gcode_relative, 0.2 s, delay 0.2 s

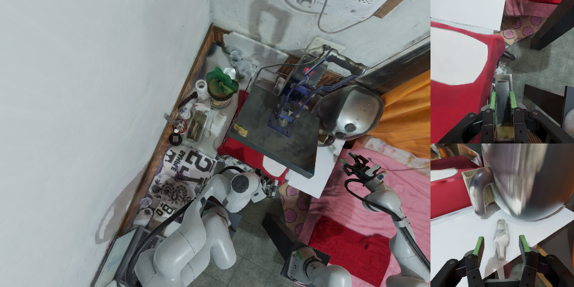R 672 -239 65, 45 82 -36, 87 -49 -2, 62. L 328 208 198, 8 -41 -91, -98 -20 0, 24. Camera 377 489 1319, 3 2 -100, 41 -91 0

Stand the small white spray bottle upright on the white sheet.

T1 G91 G1 X-0.3 Y0.7 Z-0.8 A0.0 B0.0 C0.0 S61.7
T2 G91 G1 X0.0 Y0.0 Z0.0 A0.0 B0.0 C0.0 S0.4
